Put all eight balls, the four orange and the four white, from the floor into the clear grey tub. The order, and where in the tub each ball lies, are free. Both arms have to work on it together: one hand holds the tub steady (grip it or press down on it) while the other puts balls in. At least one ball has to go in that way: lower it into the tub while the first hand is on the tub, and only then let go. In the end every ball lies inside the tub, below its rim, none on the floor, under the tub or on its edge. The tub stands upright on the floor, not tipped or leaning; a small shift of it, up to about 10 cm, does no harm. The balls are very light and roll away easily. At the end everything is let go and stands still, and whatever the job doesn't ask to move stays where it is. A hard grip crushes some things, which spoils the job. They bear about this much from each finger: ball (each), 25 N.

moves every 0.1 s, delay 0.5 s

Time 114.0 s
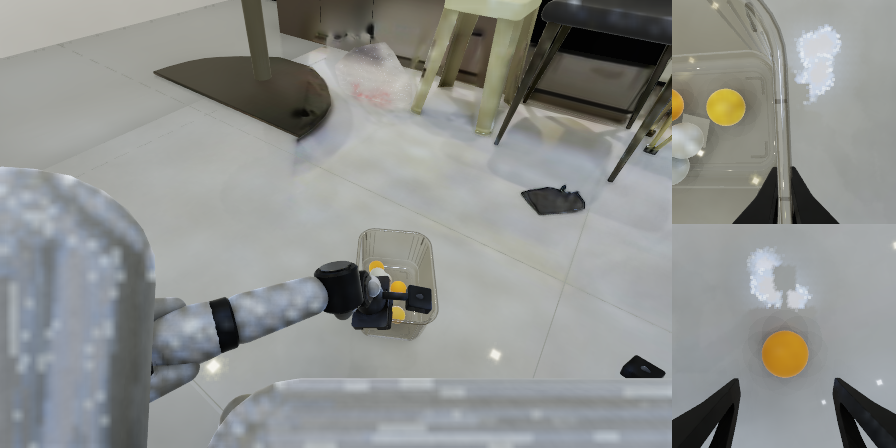C546 R630673285492599514586499551059e583596208 L520662333535594504485510402007e437585283

hold
hold
hold
hold
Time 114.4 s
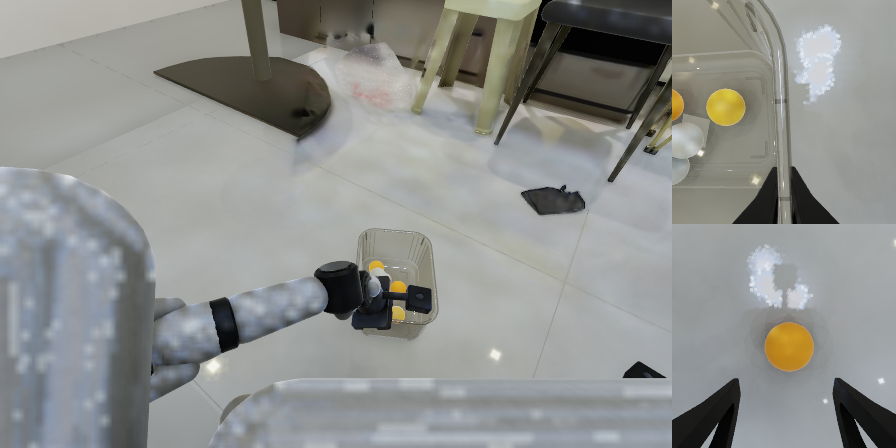C546 R629673284491599515587500549059e580598208 L520662333535594504485510402007e437585283

hold
R500508501
R499515503
R497523505
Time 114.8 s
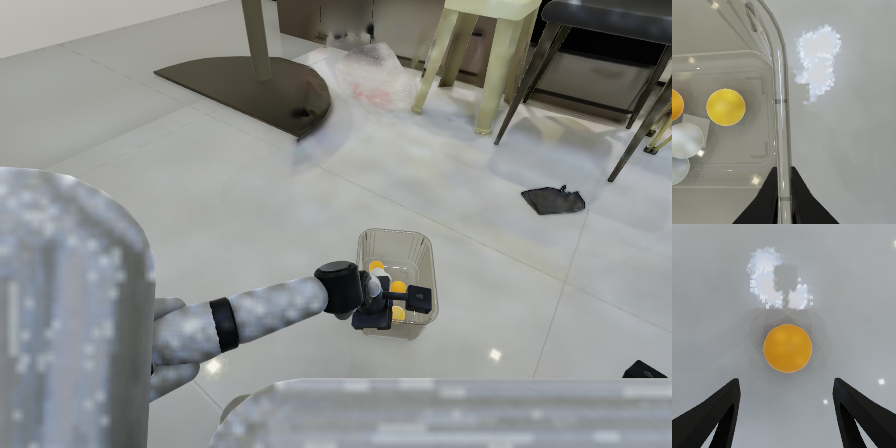C546 R629673285491598515587501549059e580598209 L520662333535594504485510402007e437585283

R496526506e493512514
R498524506e491513515
R496521506
R496516505501500500495
R498513504500500500495
R498508503500500500492
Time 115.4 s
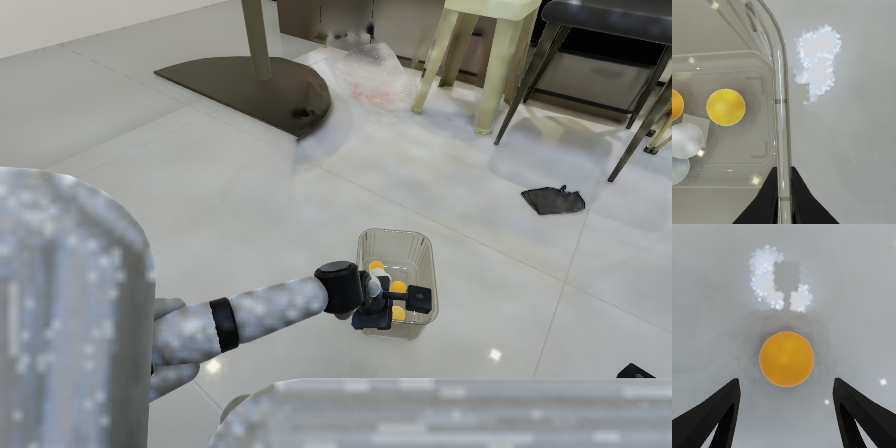C546 R630680285491599514587501550059e580600212 L520662333535594504485510402007e437585283

R498504503501500500492e495505503
R500502502501500499492e495504502
R499502501501501500492
R500501500500501500492
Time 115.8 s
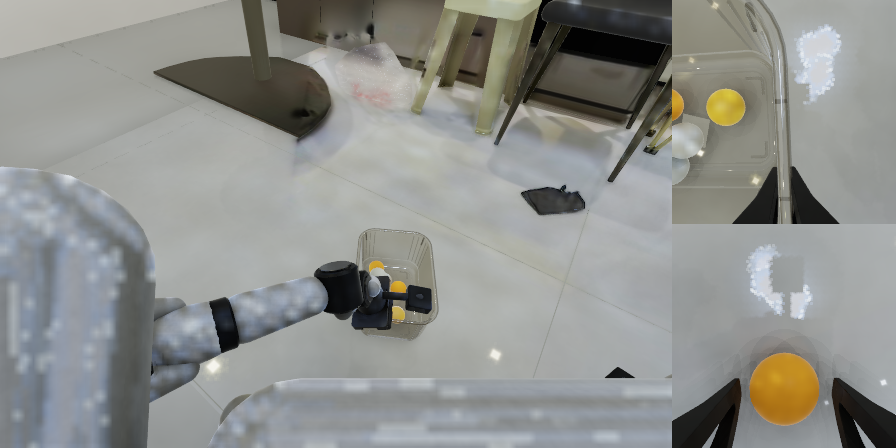C546 R629687286491599514587501549055e578603216 L520662333535594504485510402007e437585283

R499501500500500500492
R499501500500500500492
R499501500500500500492
R499501501500500500492
